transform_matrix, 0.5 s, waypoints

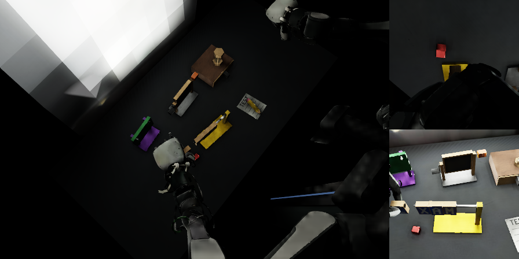R 410 -369 191, 9 18 -98, 89 -46 0, 30, tips -48 -100 66, -48 -44 71, -30 -74 2, -42 -74 -12, -52 -71 -29. L 389 199 113, -7 -56 -82, 99 -13 1, 14, tips 12 -89 76, 12 -48 77, 18 -73 14, 36 -72 6, 55 -70 -2. Camera 239 317 1011, 19 -21 -96, -76 -65 0
right matrix: 0.447 0.890 0.094 0.410 0.871 -0.456 0.181 -0.369 0.204 0.001 -0.979 0.191; gripper: 0.030; thumb: -0.048 -0.100 0.066; index: -0.048 -0.044 0.071; middle: -0.030 -0.074 0.002; ring: -0.042 -0.074 -0.012; little: -0.052 -0.071 -0.029
left matrix: 0.112 0.991 -0.069 0.389 0.816 -0.131 -0.563 0.199 -0.567 0.006 -0.823 0.113; gripper: 0.014; thumb: 0.012 -0.089 0.076; index: 0.012 -0.048 0.077; middle: 0.018 -0.073 0.014; ring: 0.036 -0.072 0.006; little: 0.055 -0.070 -0.002

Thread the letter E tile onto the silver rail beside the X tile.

right matrix: 0.446 0.890 0.094 0.409 0.872 -0.456 0.178 -0.369 0.202 0.003 -0.979 0.190; gripper: 0.035; thumb: -0.048 -0.098 0.066; index: -0.048 -0.045 0.070
left matrix: 0.111 0.991 -0.072 0.387 0.812 -0.132 -0.569 0.186 -0.573 0.005 -0.819 0.111; gripper: 0.000
